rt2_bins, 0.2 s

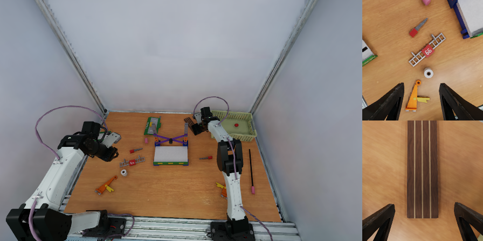R 574 -160 44, 43 26 -87, 50 -87 -1, 74. L 287 291 201, 30 -15 -94, -42 -91 0, 45. Camera -51 -64 895, 63 2 -77, 3 -100 0

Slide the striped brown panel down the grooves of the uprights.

0 128 128 128 128 128 128 51 128 128 128 128 128 128 130
